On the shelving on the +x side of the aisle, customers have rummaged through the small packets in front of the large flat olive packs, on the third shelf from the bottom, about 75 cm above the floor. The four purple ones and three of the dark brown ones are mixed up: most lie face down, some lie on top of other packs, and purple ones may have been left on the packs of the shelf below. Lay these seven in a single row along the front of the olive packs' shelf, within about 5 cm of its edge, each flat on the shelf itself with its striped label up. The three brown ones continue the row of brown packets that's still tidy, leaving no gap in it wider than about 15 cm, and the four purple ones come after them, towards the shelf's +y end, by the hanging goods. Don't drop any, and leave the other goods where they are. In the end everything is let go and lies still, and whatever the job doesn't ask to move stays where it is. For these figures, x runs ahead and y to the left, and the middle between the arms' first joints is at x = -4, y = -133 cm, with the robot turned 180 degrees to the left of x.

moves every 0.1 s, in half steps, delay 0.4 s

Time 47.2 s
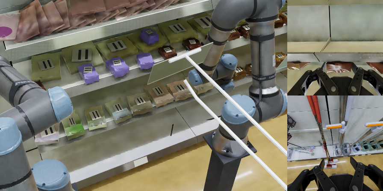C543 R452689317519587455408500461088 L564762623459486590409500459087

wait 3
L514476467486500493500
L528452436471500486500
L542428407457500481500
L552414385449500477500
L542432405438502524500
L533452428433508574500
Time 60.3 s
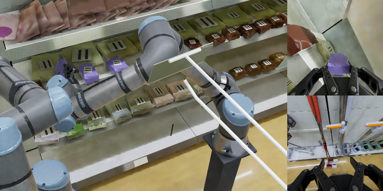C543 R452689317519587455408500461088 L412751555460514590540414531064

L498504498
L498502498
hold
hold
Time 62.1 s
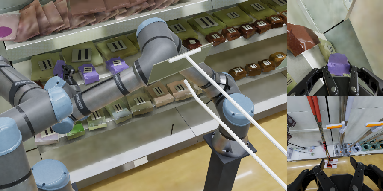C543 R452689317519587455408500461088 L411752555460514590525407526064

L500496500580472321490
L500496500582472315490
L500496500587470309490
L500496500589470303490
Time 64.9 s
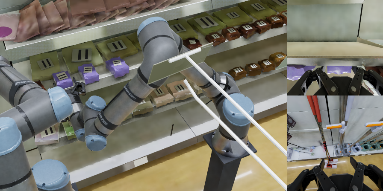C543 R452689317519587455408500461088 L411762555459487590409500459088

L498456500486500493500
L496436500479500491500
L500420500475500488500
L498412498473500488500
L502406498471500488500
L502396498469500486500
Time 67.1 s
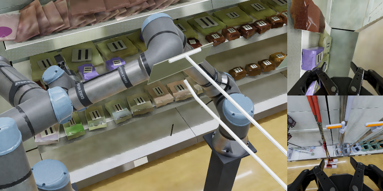C543 R452689317519587455408500461088 L411739555460514590495401513088

L498506498406532712500
L498506498422526675500
L498506498439520638500
L498506498455514601500
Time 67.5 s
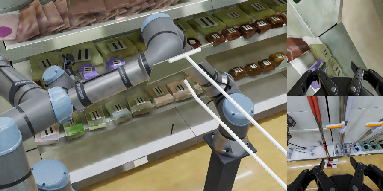C543 R452689317519587455408500461088 L411739555460514590556426536088

L498504498470510564500
L498504498484504535500
L498502498491502517500
L496502498495500508500
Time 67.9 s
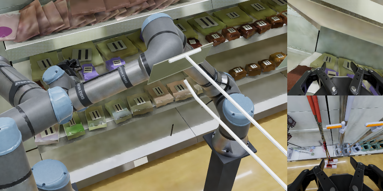C543 R452689317519587455408500461088 L411740555460513591590487542088

L496502498
hold
hold
hold
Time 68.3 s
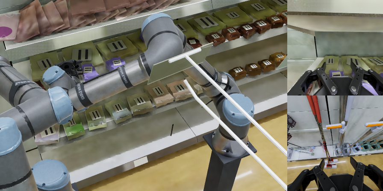C543 R452689317519587455408500461088 L411740555460514590591500541088

hold
hold
hold
hold
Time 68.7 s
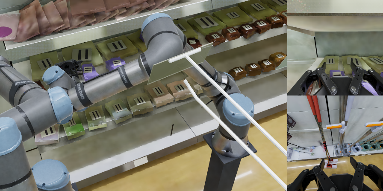C543 R452689317519587455408500461088 L411740555459514590591500541088

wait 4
L485506485500498500500
L447524448496492498500
L403548397490484495500
L367572353484478493500
L361584332483476491500
L382578348485478491500
L419558390488484493500
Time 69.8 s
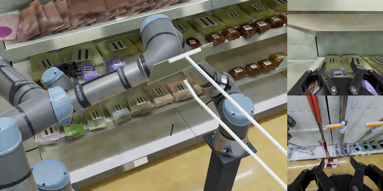C543 R452689317519587455408500461088 L407742551458515589590500543088

L452536433494490496500
L476520464496496498500
L489510483
L495504492
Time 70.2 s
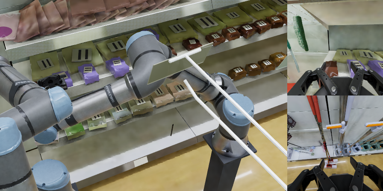C543 R452689317519587455408500461088 L391752532450523583586500552088

L498502496
hold
hold
hold
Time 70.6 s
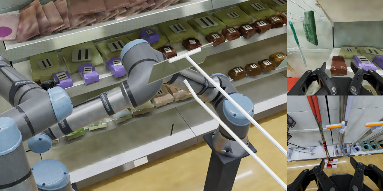C543 R452689317519587455408500461088 L389753528449524582585500553088

hold
L499508508
L501516516
L500524526
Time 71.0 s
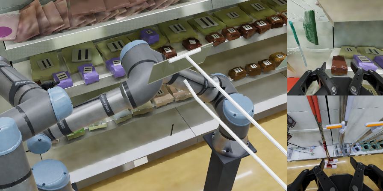C543 R452689317519587455408500461088 L389754528449524582585500553088

L502524524
L498526526
L494530526
L490534525
L486538527
L484540527
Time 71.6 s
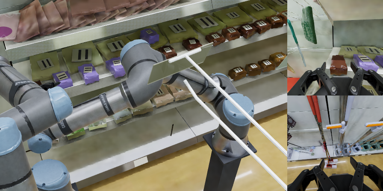C543 R452689317519587455408500461088 L388756531449524582585500553088

L484538527
L486534525
L489524519500500500460
L493516514500500500460
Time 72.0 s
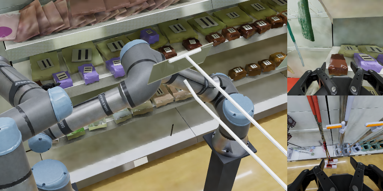C543 R452689317519587455408500461088 L387761534449524582585500553088

L495508508500500500460
L498504506
L500502504500500500460
L500502504500500500460
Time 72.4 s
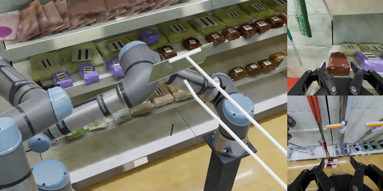C543 R452689317519587455408500461088 L386764536449524582585500553088

L500502502500500500460
L500502502500500500460
hold
hold
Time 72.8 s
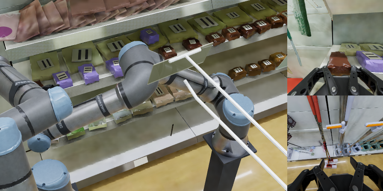C543 R452689317519587455408500461088 L385764536449524582585500553061

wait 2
L502474502
L502446502
L500424500500484500490
L498404500500468500490
L498420498500468502490
L498442498500476502490
L500462498502484502490
